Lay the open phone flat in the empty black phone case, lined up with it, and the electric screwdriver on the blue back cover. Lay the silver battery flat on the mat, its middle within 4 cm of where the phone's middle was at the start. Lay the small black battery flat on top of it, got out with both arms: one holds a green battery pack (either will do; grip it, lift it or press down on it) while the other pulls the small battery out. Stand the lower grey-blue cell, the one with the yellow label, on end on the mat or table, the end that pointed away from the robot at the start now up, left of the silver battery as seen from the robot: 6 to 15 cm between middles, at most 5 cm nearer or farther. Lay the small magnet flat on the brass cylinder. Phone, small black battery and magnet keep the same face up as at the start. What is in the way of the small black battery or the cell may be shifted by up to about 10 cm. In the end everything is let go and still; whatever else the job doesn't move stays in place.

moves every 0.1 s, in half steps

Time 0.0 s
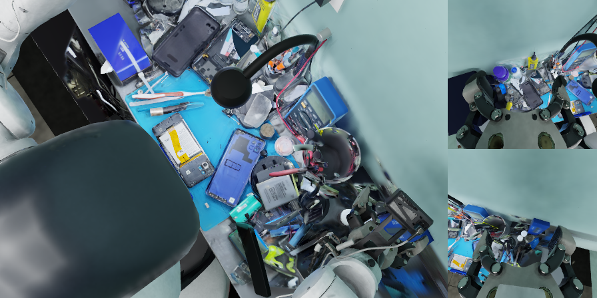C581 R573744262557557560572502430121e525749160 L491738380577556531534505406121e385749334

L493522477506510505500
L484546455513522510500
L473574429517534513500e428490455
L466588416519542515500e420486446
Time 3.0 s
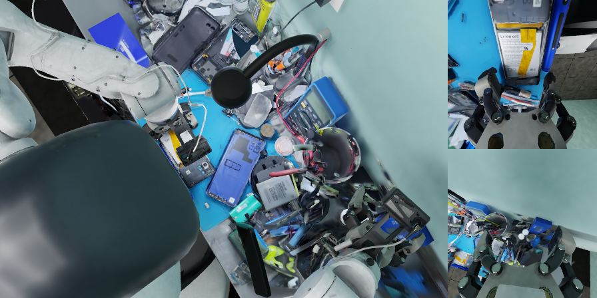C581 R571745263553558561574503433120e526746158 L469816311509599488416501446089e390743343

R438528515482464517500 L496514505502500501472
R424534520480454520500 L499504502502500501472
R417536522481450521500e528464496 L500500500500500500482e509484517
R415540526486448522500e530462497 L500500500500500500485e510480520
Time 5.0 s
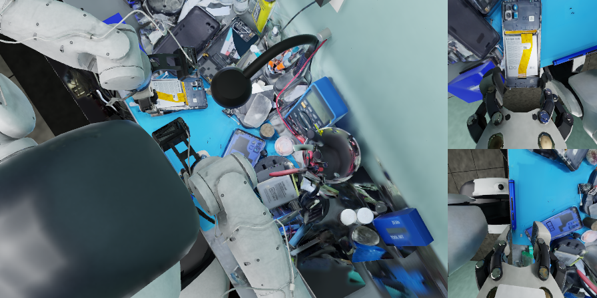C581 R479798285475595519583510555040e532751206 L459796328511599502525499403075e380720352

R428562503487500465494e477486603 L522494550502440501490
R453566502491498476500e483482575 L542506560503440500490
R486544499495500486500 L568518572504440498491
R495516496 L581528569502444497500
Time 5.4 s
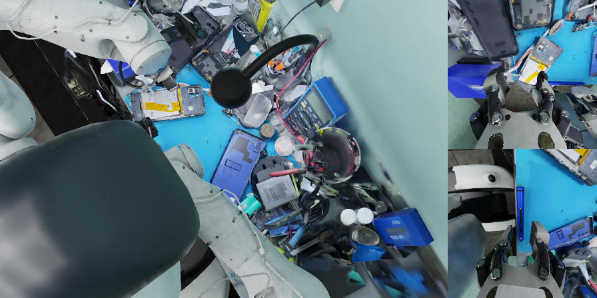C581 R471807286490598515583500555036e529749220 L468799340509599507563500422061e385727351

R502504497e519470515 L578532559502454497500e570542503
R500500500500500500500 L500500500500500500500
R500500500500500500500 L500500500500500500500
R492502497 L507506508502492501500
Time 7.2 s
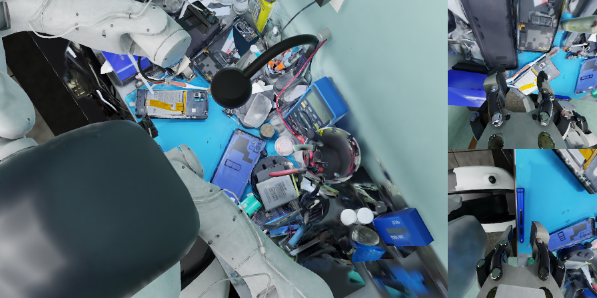C581 R470809286489598515584501555036e530747220 L474801344509599508572499430061e391731352

R499542489497500500500e509488504
R499534492e512478514
R504524498
R501522498 Le503486510
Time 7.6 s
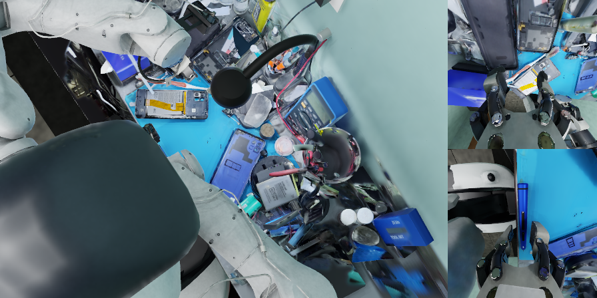C581 R470816284489598514584501555036e531746221 L474802343509599508572499431061e392731352

R499512502500500500472e504488511 Le503486510
R497504500499498502472e506486512
R500500500500498500482
R500500500500500500494
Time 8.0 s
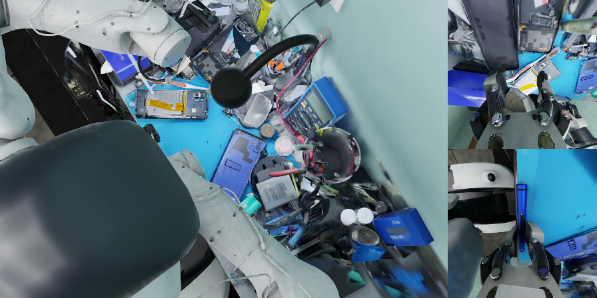C581 R470817284488598514583502555016e532744222 L474801344509599509572500431061e392729353

R499500502500500500494
R499500502500500500494
hold
hold
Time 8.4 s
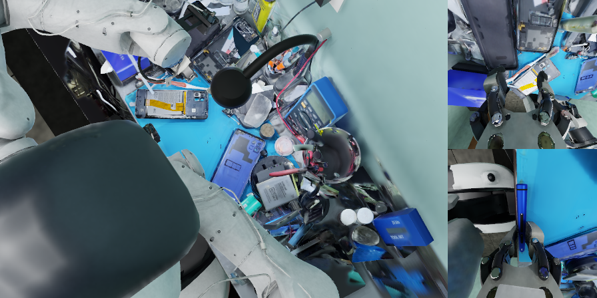C581 R470817284488598514584502555016e532744222 L474802344509599508572499430061e391729353

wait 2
R512474501500508500490 L497496488494512498500
R522446504500516500490 L492492474491522496500
R546448512502534501490 L483496469488536493510
R565466514502550501490e534464486 L478502466483550492510
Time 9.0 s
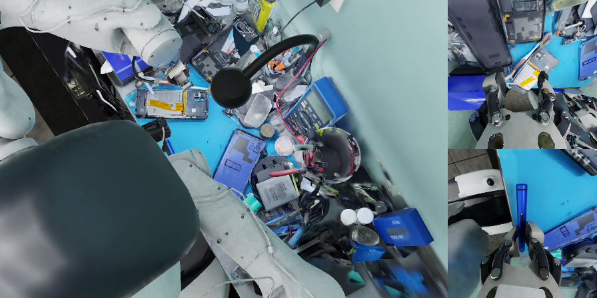C581 R475810285490598515592503538016e534742220 L473801338513599498555491417067e388727353

R576484510500560500490e533466483 L473504467480554493513
R581490512500558497490 L473504467482554491508
R577496508498558499490 L474506468482554491512
R577498511500560500490 L474508468482552491508
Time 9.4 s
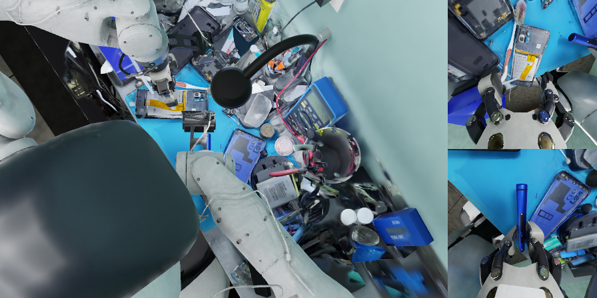C581 R491808287498598517600502496015e539738216 L468801331516596478517476405081e383722353

R572502507500560500490 L478518473485538493506
R572504507498558499490e507498485 L481530475490528497500
R554518506498544499490e502502491 L489522484494514501500
R542532507500530500490 L496508492
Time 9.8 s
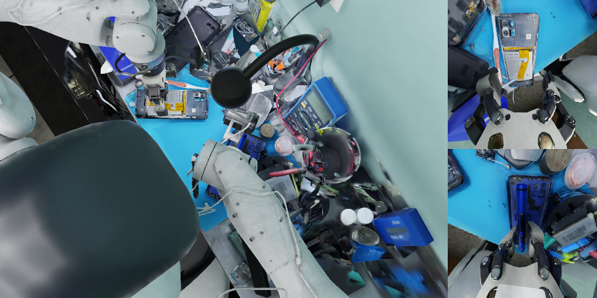C581 R503810289505599516592501462015e540739213 L465805327513594470501470405085e382723352

R520524500499516502490
R505510496
hold
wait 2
L500506497
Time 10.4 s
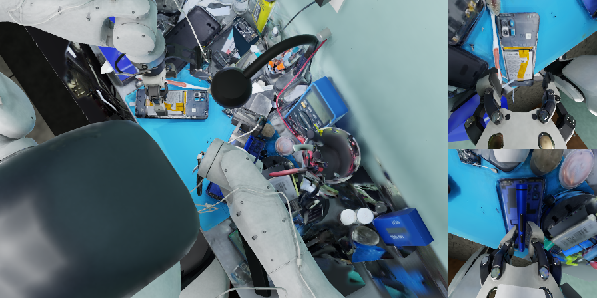C581 R505813289506599515590501457015e539741212 L465805327513594470501469405085e382723352

L500510497
L498514496
L498508499
L498508496
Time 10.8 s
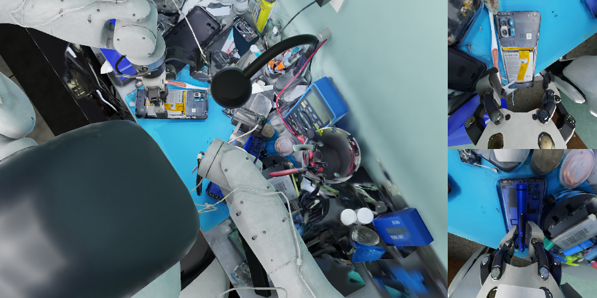C581 R505813289506599515590502457015e539741212 L465807327513594470501469405085e383724352

L500510497
L498514496
L497514498
L498514496502500501500
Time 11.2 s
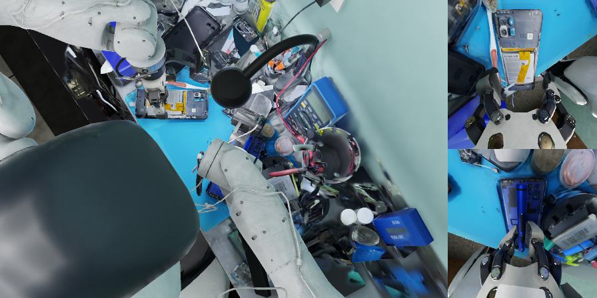C581 R505813289506599515590502457015e539741212 L465809326513595470501470405085e383725351

L498514496
L498512499
L498512503
L500510503
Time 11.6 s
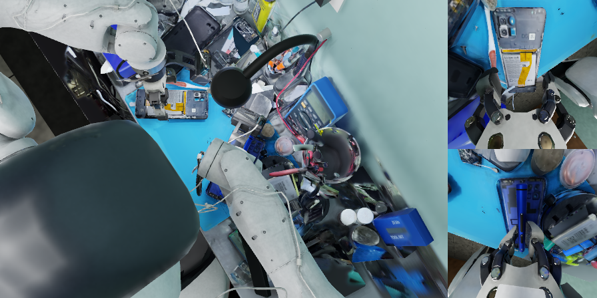C581 R505813289506599515590502457015e539741212 L465811326513595470501470405085e383726351

L500510500
L497512500
L497510500
L496512502
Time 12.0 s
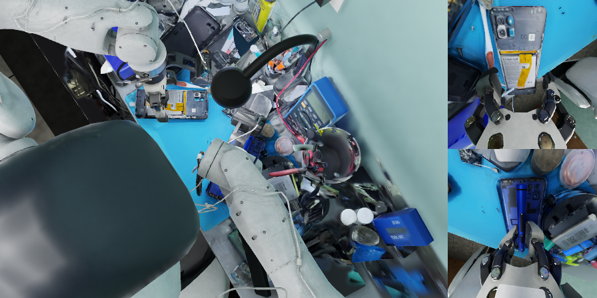C581 R505813289506599515590502457015e539741212 L465812325513595470501470405085e383727351

L497514500
L498510503
L498506506
L498504506
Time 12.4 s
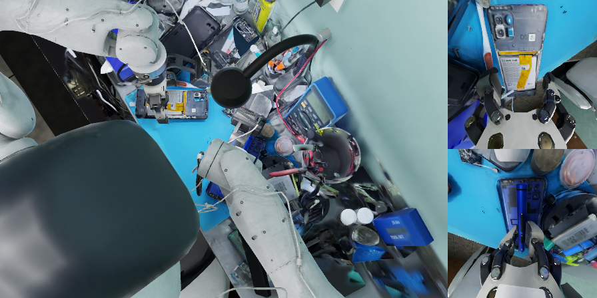C581 R505813289506599515590502457015e539741212 L465813325513594470501469405085e384727351

L498504506
L498502506
L498502506
L499502504
L499502504
L499502504
R501508498 L498502506
R500518497 L498504506
R501520498 L498504506502498501473
R502518497 L498502506502498501473
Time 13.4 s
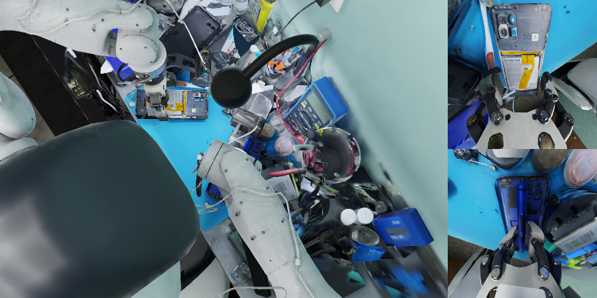C581 R504815289505599515590502457015e538742212 L465814326513595471501470405076e384727351

R501510498501498498515 L499500502500500500483
R501506498501498498515 L500500500500500500484
R501502498500500500512 L500500500500500500484
R504502498 L500500500500500500484
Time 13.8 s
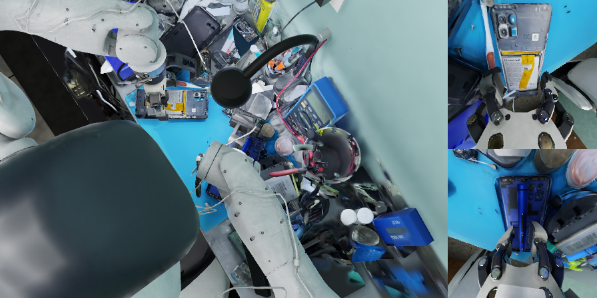C581 R504816289505599516591502458029e538742211 L465814326513595471501470405075e384727351

R504502498
R504502498
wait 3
R498476493501492498500 L505494494
R493450487503484500500 L510490487
R484450478508466499496 L520486480
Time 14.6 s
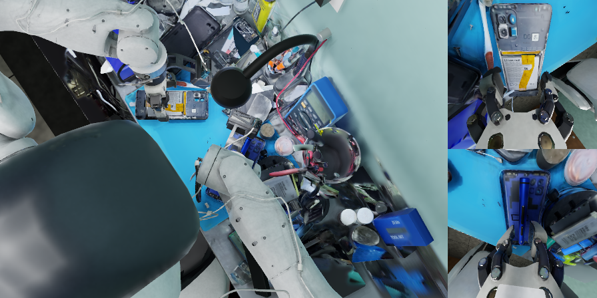C581 R503811287504598517594503466028e540740209 L465813325512595471502471404075e384728351

R477466467513452500500 L530484477
R470486457512446501493 L532476471
R470492454512444501495 L533470467
R468494450514444501493 L525458474501496498490
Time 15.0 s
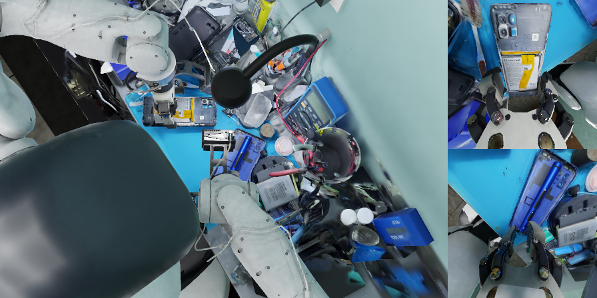C581 R498808279495597525600505500022e544737201 L469810321512595471503471404075e387730350

R468494450514444501500 L516448482504492501490
R466498449513446500493 L503460515512476507490
R468500450516448499495 L496478545519462512490
R475518461512462501500 L495488566520454513490e505476514
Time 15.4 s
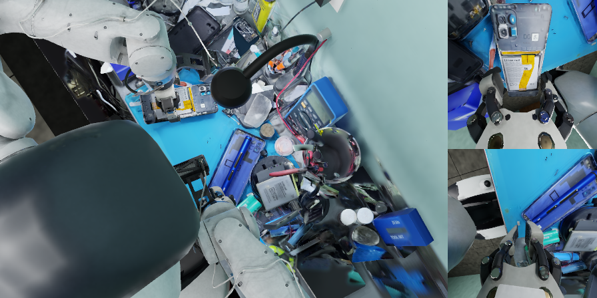C581 R490808269482593531591503542014e547732189 L469804325510598483526481405075e388729352

R485536471507476500500 L499486570519452512490e508474516
R493528487503488500500 L510482578517450508490
R496512492 L519478580514448505490
L536486581513450503490
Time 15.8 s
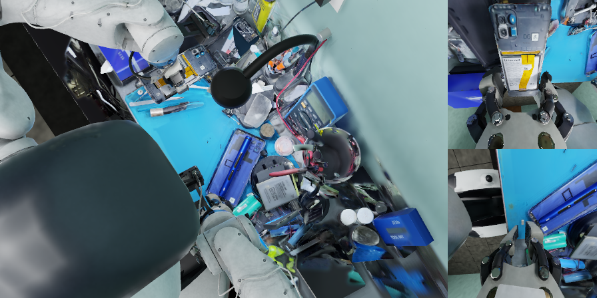C581 R489812266480593532587502549014e546732186 L470801339506600496556493418075e389726354

L553498576514456501490
L557508561513466500490
L555512550511472499490
L535506527506484499490e534502505
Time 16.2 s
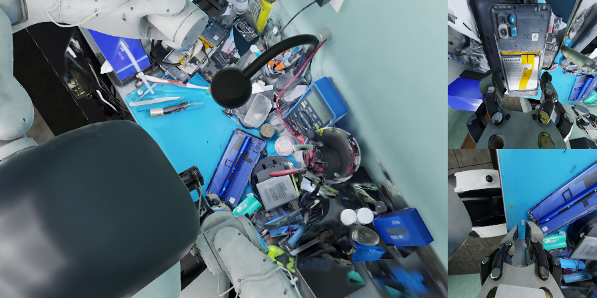C581 R489812266480593532587502549014e546732186 L480803353505600507577501436075e399730354

L515498507e515492507
L504496501
L504496501
L504496498
L504496498
L504498498
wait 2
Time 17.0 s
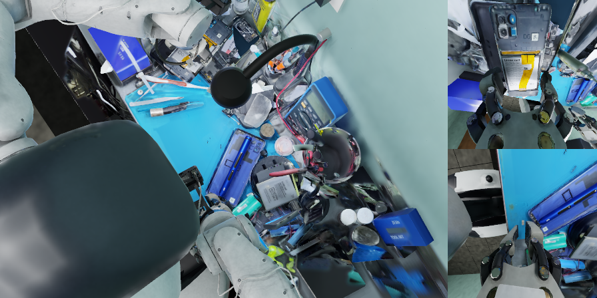C581 R489812266480593532587502550014e546733186 L482803353505600508578501437075e400729355

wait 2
R501504498
R500510497
R501514496
R501516496
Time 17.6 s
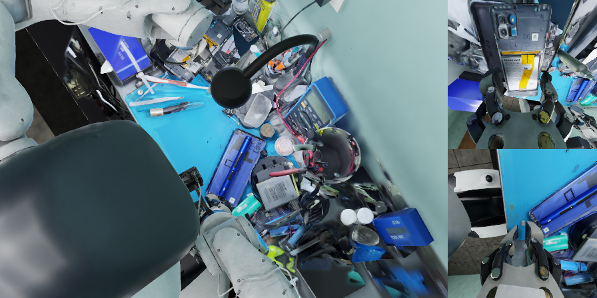C581 R489813266480593532587502550014e546733186 L482803353505600508578501437075e400729355

R501514496
R500514497
R500514497
R500514497
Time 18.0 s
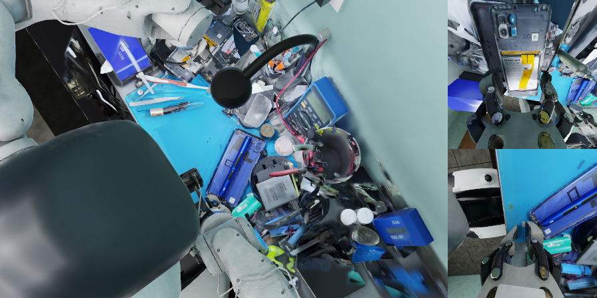C581 R489816266480593532587502550014e546734186 L482803353505600508578501437075e400729355

R500510497
R500508500
R501508498
R501508498
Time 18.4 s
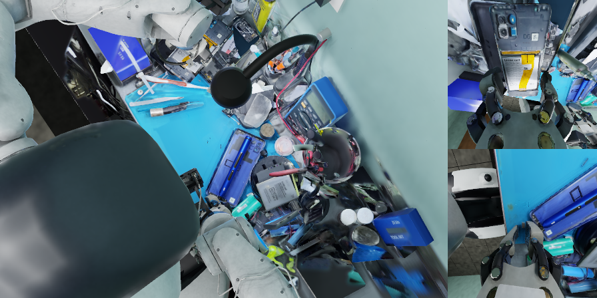C581 R489817266480592532587502550013e546734186 L482803353505600508578501437075e400729355

R500500500
hold
hold
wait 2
R505500504501498498500 L484514518500504500490
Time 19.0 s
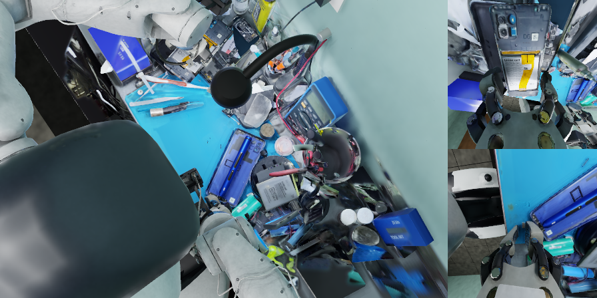C581 R489817266480593532587502550013e546734187 L482803353506600508577500436075e400729355

R509500504 L470526535500506500490
R508500503501498498495 L459536547500504503490
R506500502501500498495 L463536542
R504500501501500498492 L473532532
